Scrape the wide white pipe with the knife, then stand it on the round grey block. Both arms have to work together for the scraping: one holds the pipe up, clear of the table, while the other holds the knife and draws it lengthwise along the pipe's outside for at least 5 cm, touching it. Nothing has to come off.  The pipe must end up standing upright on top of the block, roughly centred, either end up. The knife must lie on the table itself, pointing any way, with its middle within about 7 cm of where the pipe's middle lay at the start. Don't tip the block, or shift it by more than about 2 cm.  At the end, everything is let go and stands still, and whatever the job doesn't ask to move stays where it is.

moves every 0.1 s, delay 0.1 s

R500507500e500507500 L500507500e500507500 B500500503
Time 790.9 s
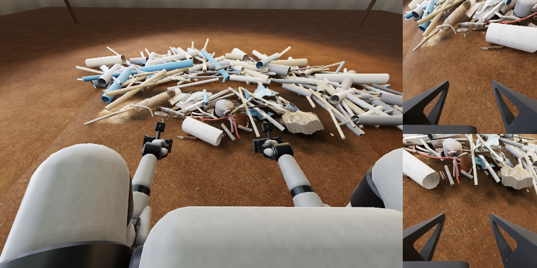C546 R585655386512565575598479503089e576603268 L444655384484565574597524499089e456603267

R502516498e500515499 L499516499e501514500
R502522498e500520499 L499521499e501520500
R501523498e500522499 L500523499e500521500
R501523498e501522499 L500523500e500522501
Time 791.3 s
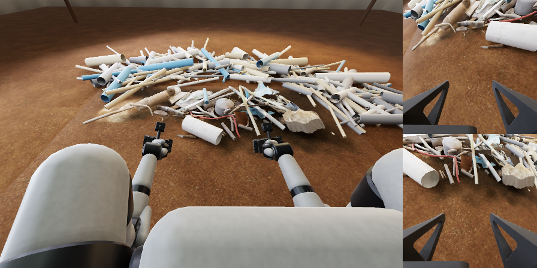C546 R585655386512565575598479503089e576602268 L444655384484565574597524499089e456602267

R501524498e501522499 L499523500e500522501
R502524498e500522499 L499524499e501522500
R501523499e500522499 L499524499e501522500
R501523499e500522499 L500523499e500522500
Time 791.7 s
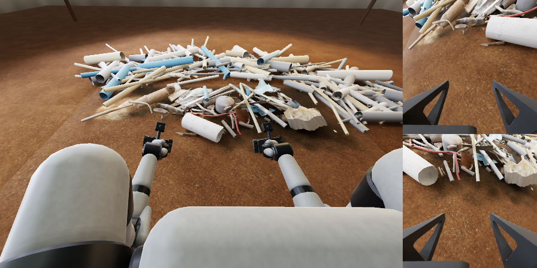C546 R585655386512565575598479503089e576602268 L444655384484565574597524499089e456602267

R502523499e500522499 L500523499e500522500
R502524498e500522499 L499524499e500522500
R501523498e500522499 L499523500e501522500
R501523498e500522499 L500523499e501522500
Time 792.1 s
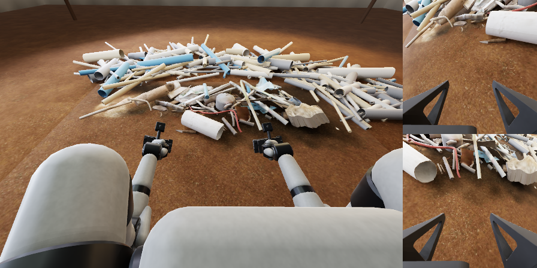C546 R585655386512565575598479503089e576602268 L444655384484565574597524499089e456602267

R501523499e500522499 L500523499e500522500
R501524499e500522499 L499523499e500522500
R501524498e500522499 L499523500e500522501
R501523498e500522499 L500523500e500522501
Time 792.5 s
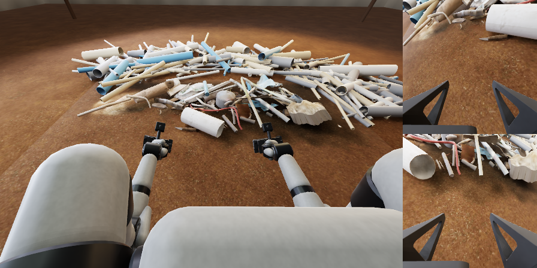C546 R585655386512565575598479503089e576602268 L444655384484565574597524499089e456602267

R501523499e500522499 L499523499e500522500
R501523499e500522499 L499523499e501522500
R501523498e501522499 L500524499e501522500
R501524498e500522499 L500523500e500522501
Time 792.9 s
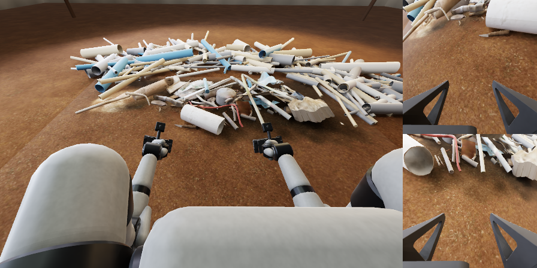C546 R585655386512565575598479503089e576602268 L444655384484565574597524499089e456602267

R501518498e500517499 L499517499e500516500
R501511499e500511499 L499511499e500510500
R501506500e501506499 L500507499e500506500
R500506499e501506499 L500506500e500506500
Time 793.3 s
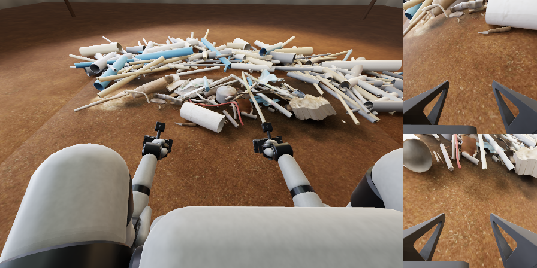C546 R585655386512565575598479503089e576602268 L444655384485565574597524499089e456602267

R501506498e501507499 L499507499e500506500
R502507498e501507499 L499507499e500506500
R501505499e500505499 L499506499e500505500
R501505498e501505499 L499506499e500505500
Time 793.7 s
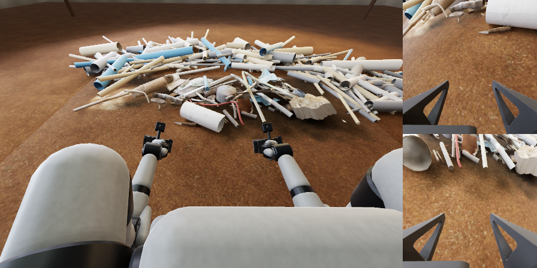C546 R585656386512565575598479503089e576602268 L444655384485565574597524499089e456602267

R501505499e501506499 L499506499e500506500
R501505499e501507499 L499507499e500507500
R501507498e501507499 L500507499e500506500
R501506498e501506499 L500506499e500505500
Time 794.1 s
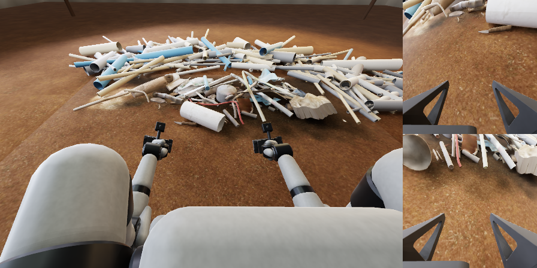C546 R585656386512565575598479503089e576602268 L444655384484565575597524499089e456602267

R502505499e501506499 L499506499e500505500
R501504499e501505499 L499505499e500505500
R501505498e501504499 L499505499e500504500
R501502498e500502499 L500503500e500502501
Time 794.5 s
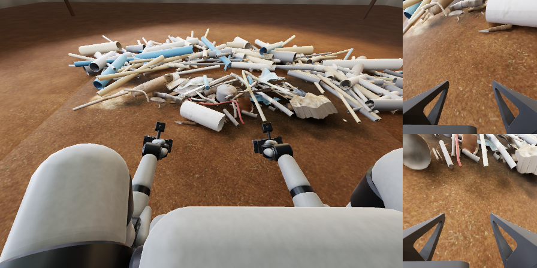C546 R585656386512565575598479503089e576602268 L444655384484565575597524499089e456602267

Re500502499 L500502500e500501501
Re500502499 L500502499e501501500
R501502499 L500503499
R501502500 L500502500
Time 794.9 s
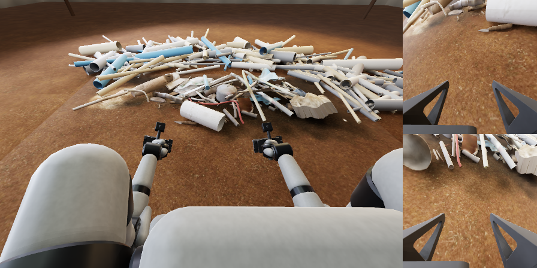C546 R584655386512565575598479503089e576602268 L444655384484565574597524499089e456602267

R501502500
R500502499
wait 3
R499502498501500503466 L499497497500500500471
R498503495501500507467 L498493494500500500471
R493505489502501516481 L497484486500500500485
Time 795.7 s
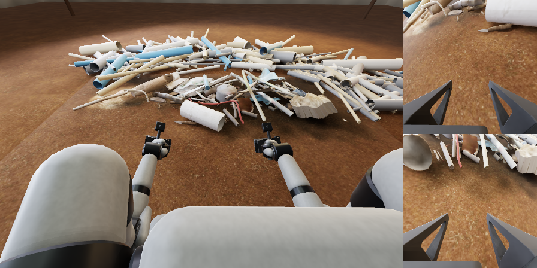C546 R583655385510565575598481503065e576603267 L444654384485565574597524499067e456602266

R494505484503502522500 L493479478
R491507481504502525500 L492477475
R488508480504501527500 L492477474e496507474
R488507481504501529500 L494479476e498507477
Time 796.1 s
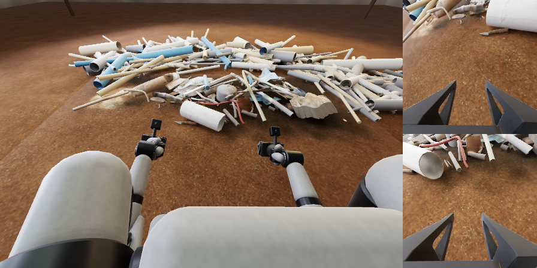C546 R581656379491563578599513501055e575606260 L443644376484565574597524500059e453604258

R489505482504502529500 L495482479
R489505482504502529500 L497490485
R488505481504502530500 L498495490
R490506480504502530500 L501500495
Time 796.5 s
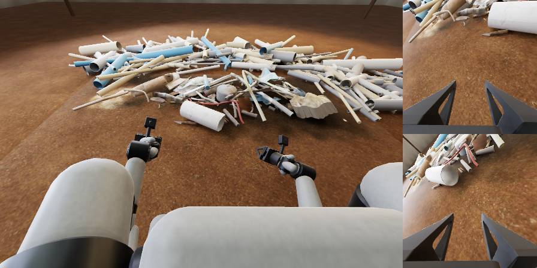C546 R577657372469549581585552501055e571608253 L440636369484565574597524500059e452605252

R489508480504502530500 L500501498
R489510479503502530500 L500502499
R490508480503502529500 L500502499
R491505482504503528500 L500502499
